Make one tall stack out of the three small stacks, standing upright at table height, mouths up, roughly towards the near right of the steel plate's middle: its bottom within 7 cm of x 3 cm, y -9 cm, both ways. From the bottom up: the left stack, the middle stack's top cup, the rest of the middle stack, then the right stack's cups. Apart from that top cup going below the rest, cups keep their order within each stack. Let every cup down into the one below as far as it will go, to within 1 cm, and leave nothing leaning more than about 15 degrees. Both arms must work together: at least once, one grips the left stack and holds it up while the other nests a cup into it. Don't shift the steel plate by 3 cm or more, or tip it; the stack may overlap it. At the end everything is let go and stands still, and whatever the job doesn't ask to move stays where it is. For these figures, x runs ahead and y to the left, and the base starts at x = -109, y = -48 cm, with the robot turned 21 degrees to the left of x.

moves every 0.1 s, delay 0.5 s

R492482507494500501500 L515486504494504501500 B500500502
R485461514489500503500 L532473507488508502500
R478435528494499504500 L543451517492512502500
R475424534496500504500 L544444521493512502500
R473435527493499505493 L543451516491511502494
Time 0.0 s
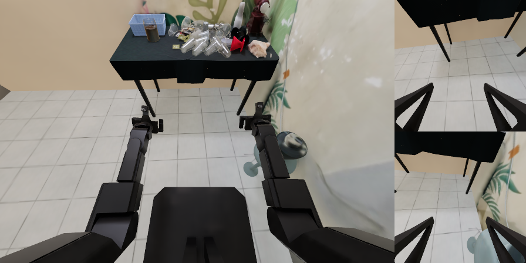C559 R578626352511554584599486496099e582603235 L441630348491555583599513502099e436603232

R472442524492499505493 L545455514490511501494
R475442524492500505495 L548456514490511500494
R474441525491499505500 L548455515491512500500
R475461524490499505500 L547457514490512500500
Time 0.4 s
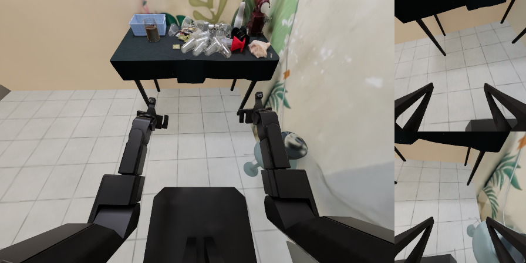C559 R575617354511571570599487497099e581601245 L450623350497571571598516489099e437602240

R484479518495499504500 L530474509494507500500
R490494506497499502500 L515492505499503499500
R495496499 L505506495
R495490499 L504505494e496489494
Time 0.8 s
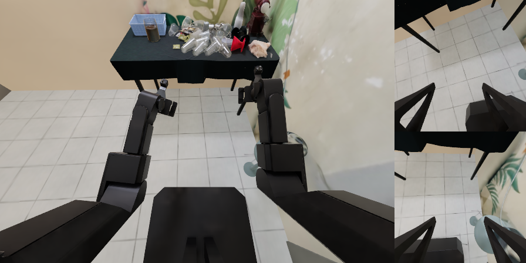C559 R567600360508581558600491498092e577596262 L463610353501582558596516475093e439599255

R496488500 L503500496e495488496
R488473506494500503500 L517485500493505501500
R480458512488500504494 L530472503487508502494
R499444518484500493494e602334582 L543456516489511502494
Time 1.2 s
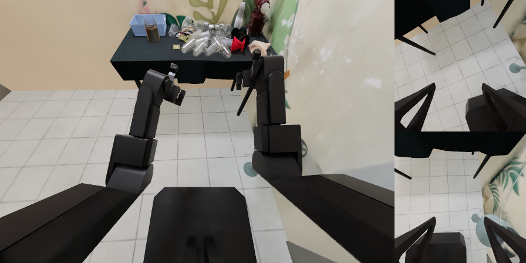C559 R562589367505586551600495499091e574589275 L474598358507586551593513465091e444593268

R513458514486504492500e563365559 L523459516491511512495e440383588
R520482506490506491500e533411529 L514472512488508512500e471396567
R521499503497504492500 L514480509490507510500
R506509498 L508489508496503506500
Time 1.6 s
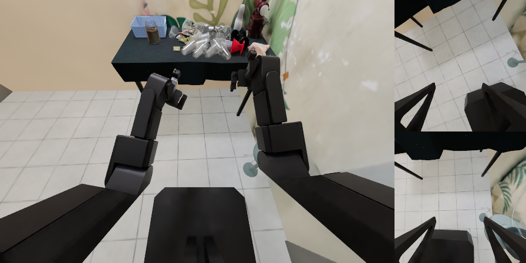C559 R551592367495587550600506499091e573590277 L472606358508589544591512461091e438597270

R500505499 L511495503496502502500
Re505483502 L515497500494504501500e510474513
Re506478503 L515487505497504502500
R507493503502500497500 L511484508499502502500
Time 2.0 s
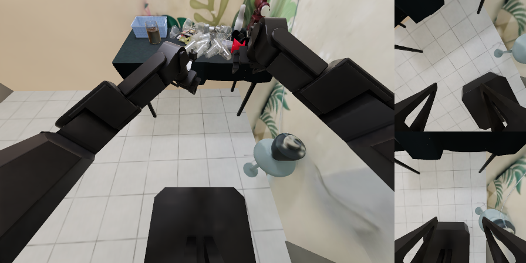C559 R551576372501592539600500499085e599547298 L489589362513595527584504446084e422561301

R502489504 L511493503
R499498500 L510497502498502501500e508478508
Re504478503 L510495501498502500500e507474509
Re504474504 L505491506500501503500
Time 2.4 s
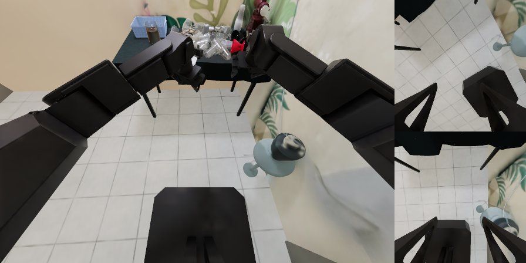C559 R550581371500594535600500499085e600546299 L492586363511598519582502442084e424549307

R505494501501500497500 L505493504498501501500
L507498501
R497503498 L507499500e505484504
R497503498e501490501 L506498500e503483504
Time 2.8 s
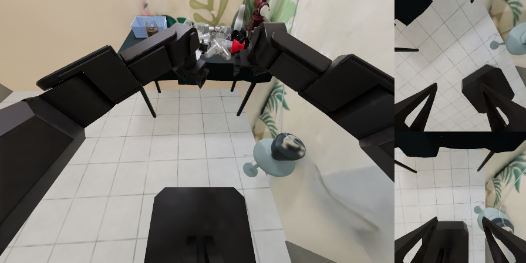C559 R551580372500593536600500498085e601542299 L496583364511598515580500440084e426542311

R498502499e501491501 L499496503502501503500
R502498501 L501498502
R502497501 L500500501
R502499501
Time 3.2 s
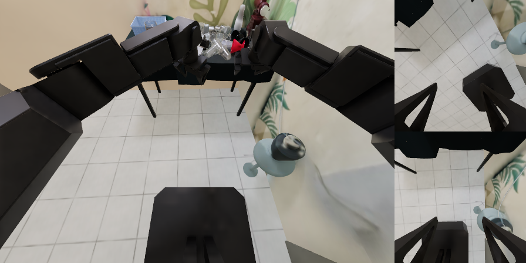C559 R553578372502593537600499498085e602537300 L497581365511599513579499439084e428537312

hold
hold
hold
hold
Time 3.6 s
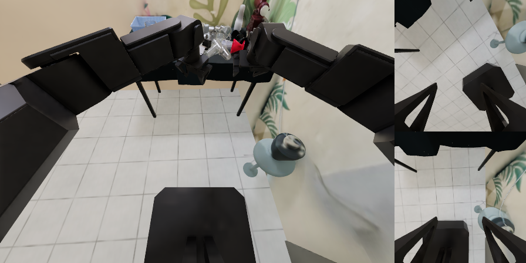C559 R551579372502593536600499498085e602536300 L498580365510599513579500438084e429533313

hold
hold
B504503498
B508506496
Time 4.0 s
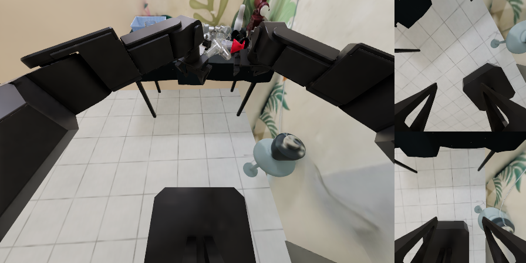C559 R552579372501593537600499498085e602535300 L498580365510599514579501438084e429533313

B512509495
B515512495
B516513495
B516513495
B516513495
B516512495
B516512494
B516512494
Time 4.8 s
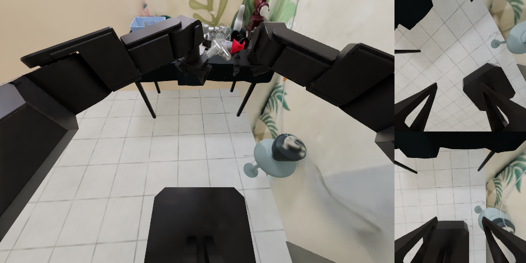C559 R552576372501593536600499500085e604532302 L499578364509599514580501440084e430530311

B516512494
B516513494
B516513495
B516513495
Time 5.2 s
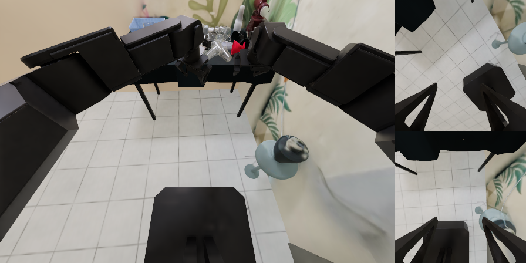C559 R551579371501593536600499499085e603535300 L498580363510599514580501439084e429533311

B516513494
B516513494
B517512494
B517512494
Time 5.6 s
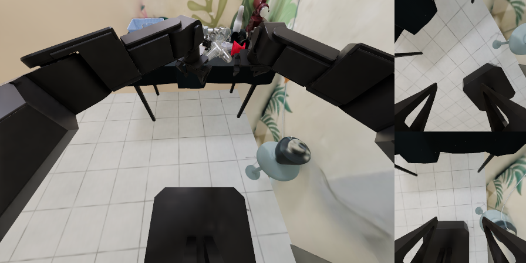C560 R551582370500593536600499501085e604538300 L498583362509599514581501441084e430535308

B517512495
B516513495
B516513495
B516513494
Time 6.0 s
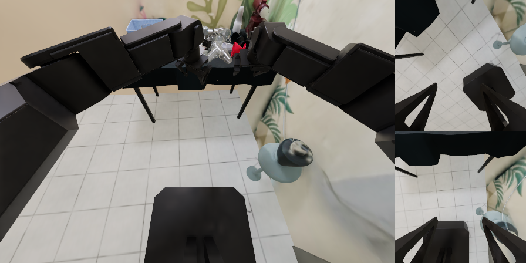C559 R556579368501593536600499499085e607535297 L502580361510599514579501439084e434533309

B516513494
B516512494
B516512495
B516512495
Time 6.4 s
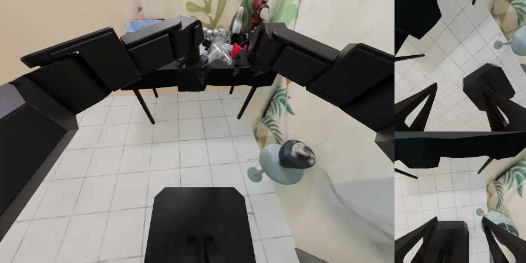C560 R549580368501593536600499499085e601536298 L495581361510599514580501439084e427534308

B516512494
B516513494
B516513494
B516513494
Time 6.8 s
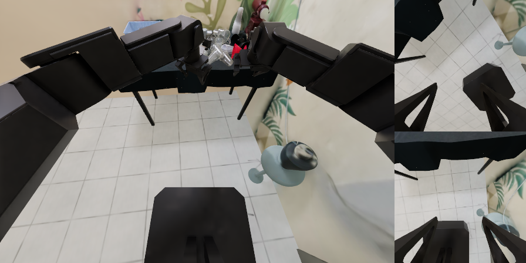C559 R552578371501593536600499500085e604534300 L499579363510599514580501440084e430532310

B516513495
B516513495
B517513495
B517512494
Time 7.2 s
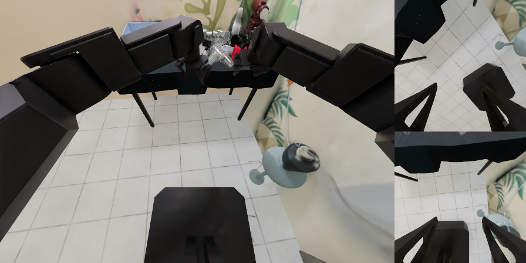C559 R554577368501593536600499500085e606533297 L500578360510599514580501440084e432531307

B517512494
B516512494
B516513494
B516513494
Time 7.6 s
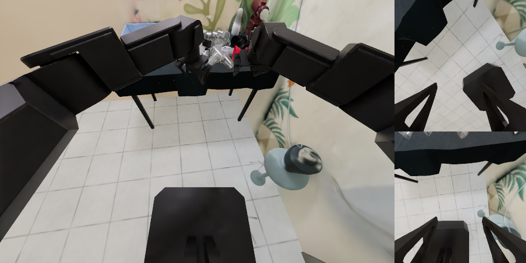C559 R553581371501593536600499499085e604537300 L499582363510599514580501440084e431535310

B516513495
B516513495
B516513495
B516513494
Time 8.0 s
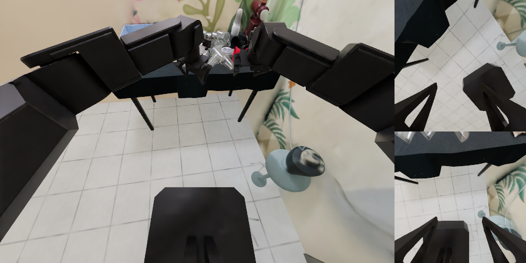C560 R552579372501593536600499500085e604535301 L499580364510599514580501440084e430532311

B516512494
B516512494
B516512494
B516512495
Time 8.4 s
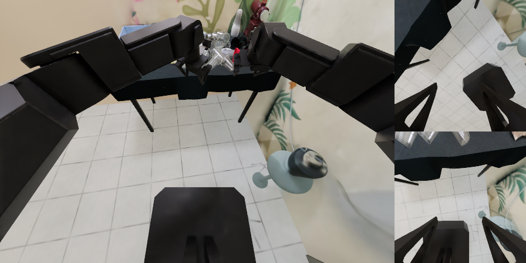C559 R553579373500593536600499500085e605535303 L499580365509599514580501440084e431533312

B516513495
B516513495
B516513494
B516513494
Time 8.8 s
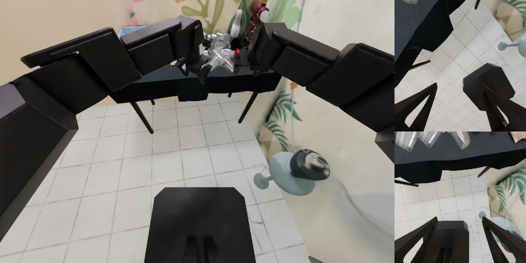C559 R552580370500593536600499500085e605536299 L499581362509599514580501440084e431533308

B516513494
B516513494
B517513495
B517513495
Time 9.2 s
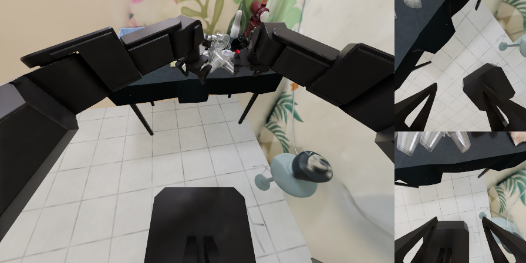C560 R552580370501593536600499500085e604537299 L498582362510599514580501440084e430534309

B517512495
B516512494
B516512494
B516513494
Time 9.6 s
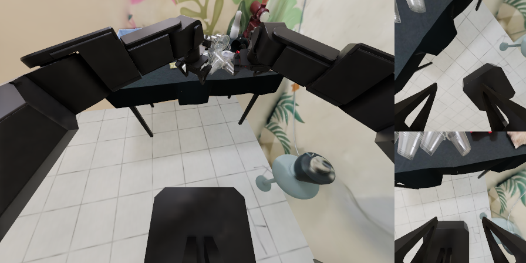C560 R549579367501593536600499499085e601535296 L495580360510599514580501439084e427533307

B516513494
B516513495
B516513495
B516513495
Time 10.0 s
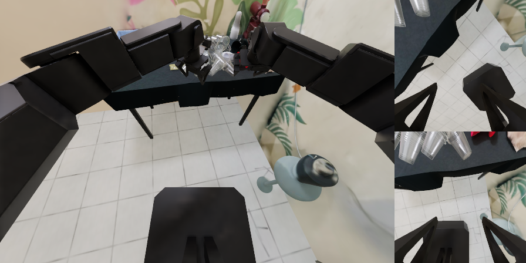C560 R555578367501593536600499499085e607535297 L501580360510599514580501440084e433532307

B516513494
B516512494
B516512494
B516512494
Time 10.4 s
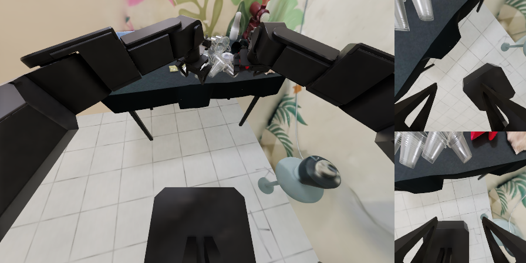C559 R554578370501593536600499499085e606534298 L501580362510599514579501439084e432532310

B516513494
B516513495
B516513495
B516513495
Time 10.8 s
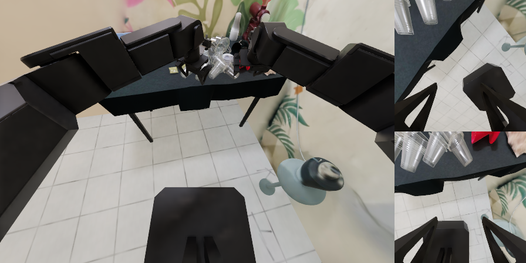C559 R553580370501593536600499499085e605536300 L499581363510599514580501440084e431533310

B516513495
B516513494
B516512494
B516512494
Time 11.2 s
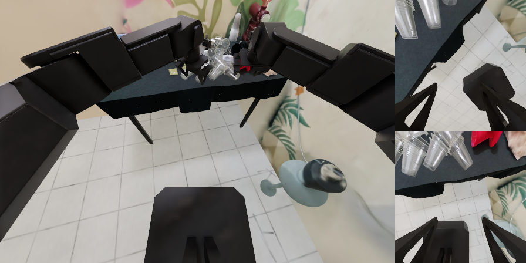C560 R552580370501593536600499500085e604536300 L498581363510599514580501440084e430534310

B516512494
B516513494
B516513494
B516513495
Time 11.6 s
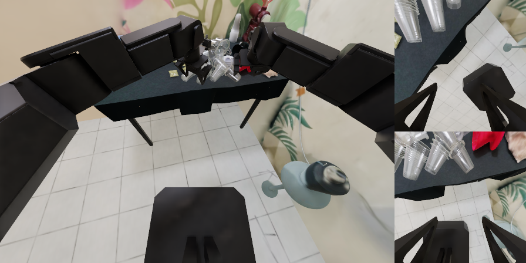C560 R551581369501593536600499499085e603537298 L498582362510599514579501439084e429534310

B516513495
B516513495
B516513494
B516513494
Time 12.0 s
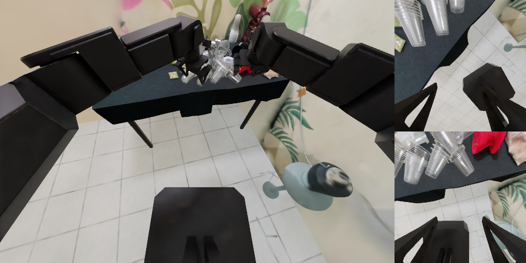C560 R548585370500593536600499500085e600541300 L494586362509599514580501440084e426539308

B516513494
B516512494
B516512495
B516512495
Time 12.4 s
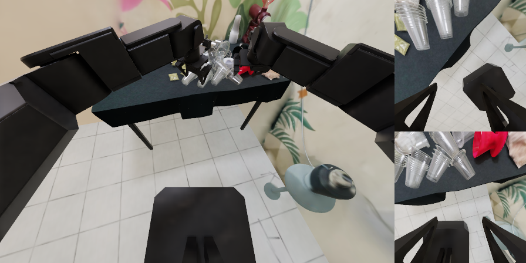C560 R551578368501593536600499498085e602534297 L497579361510599514579501439084e429532309

B516513494
B516513494
B516513494
B516513494
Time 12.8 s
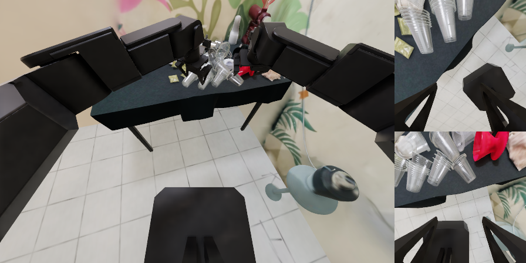C560 R549581366500593536600499500085e601537296 L495582358509599514580501440084e427535305

B516513495
B516513495
B516513495
B516513494
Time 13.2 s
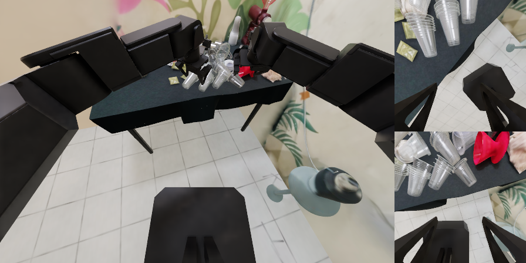C559 R552579369501593536600499500085e604536299 L499581362510599514580501440084e430533309

B516512494
B516512494
B516512494
B516513495
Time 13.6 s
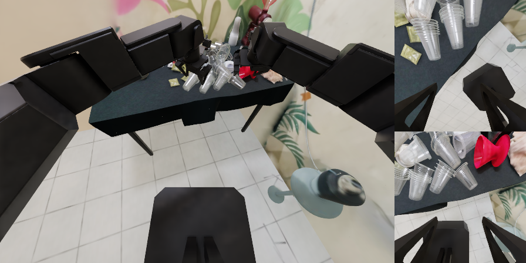C559 R552577376501593536600499499085e604534305 L499579369510599514580501439084e430531316

B516513495
B516513494
B516513494
B516513494
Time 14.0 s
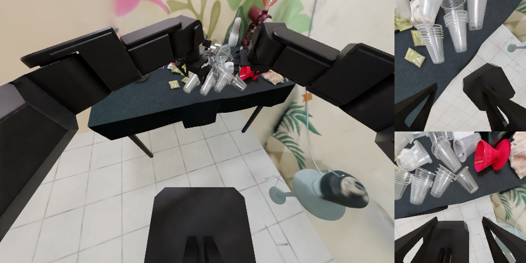C559 R556583367501593536600499498085e607540296 L502585360510599514579501439084e433537308

B516513494
B516513495
B516513495
B516512495
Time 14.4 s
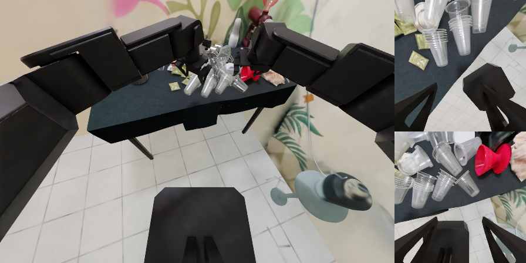C560 R554579368501593536600499500085e605536297 L500581360510599514580501440084e432533307

B516512495
B516512494
B512510496
B508507497
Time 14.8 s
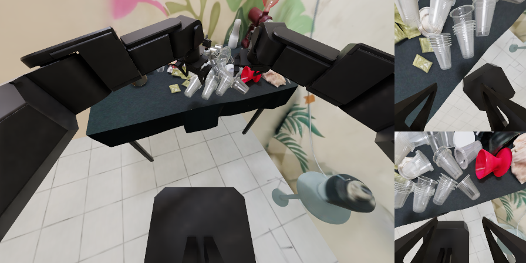C560 R552580371501593536600499499085e604537300 L498582363510599514580501439084e430534311

B505504498
hold
hold
hold
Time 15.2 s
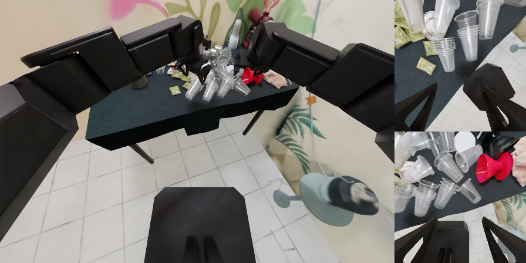C559 R551579372501593536600499499085e603535301 L497580364510599514580501440084e429532311

hold
hold
L497500508500498500500
L495500515500496500500
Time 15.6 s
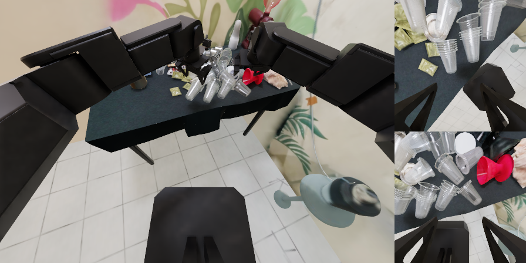C559 R553580368501593536600499500085e605536297 L499582360510599514580501440084e431534307

L493499518500495500500
L498498512500497499500e505479504
L500498509500498499500e505476504
L491497512502498504500
L493500511500496501500
L495504507499497500500
L498502507e506485503
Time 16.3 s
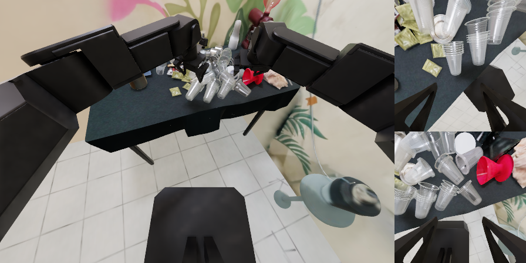C559 R553580368501593536600499500085e605536297 L497582364508599514582501443084e432533307

L500501507499498500500e508482503
L495498510501498503500
L499499506
L501502501
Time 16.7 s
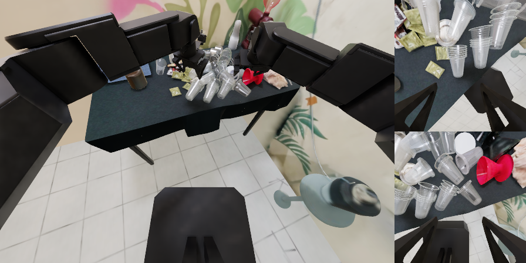C559 R553580368501593536600499500085e605536297 L496581368509598515584501446084e433526309

L502501499
L503501499
L503501499
L502501499
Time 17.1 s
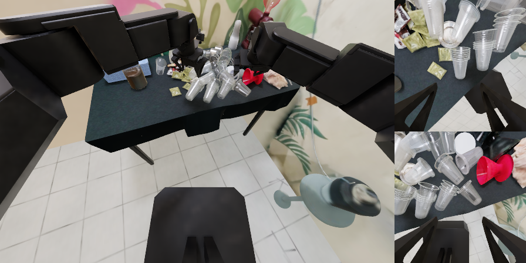C559 R553580368501593536600499500085e605536297 L495581370509598515585500448084e434523309

hold
hold
hold
L500514501
L500527503
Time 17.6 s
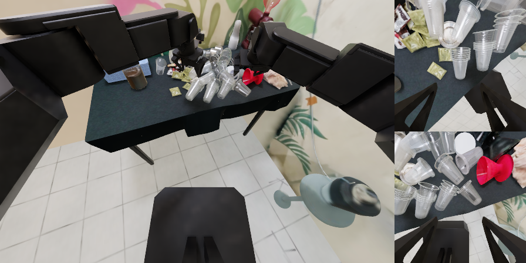C559 R553580368501593536600499500085e605536297 L495581370509598515585500448084e435523309

L499539501
Re502488501 L498544500
Re502486502 L498541502
R504495502 L499538504
R503495501 L499537503
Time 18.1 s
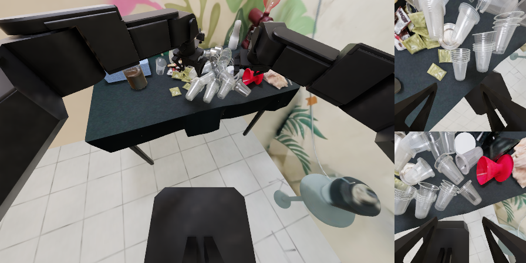C559 R553580368501593536600499500085e605536297 L496582371510598516585499447084e435524309

L499537503
L498530503
Re501487501 L498524502
R499498500e501486502 L497514502
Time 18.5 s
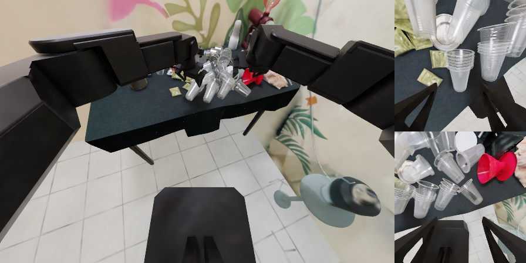C559 R553581367501593536600499500085e605534298 L496597372511598515585499447084e439531310

R501497501 L498508500
L498505499
R499503499 L499505499
R499502499 L499504499500500501495
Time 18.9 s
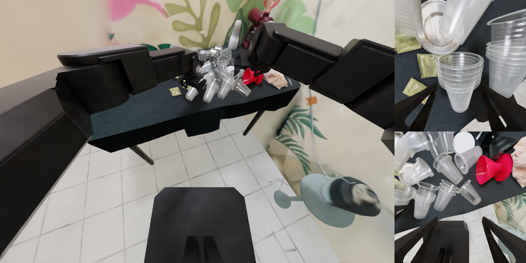C559 R553581368500593536600500499085e605533297 L497608374511598514585499447084e444536310

R499502499 L499504498500500501495
L500503498500500501490
L500502499500501501490
L501501499500501500490
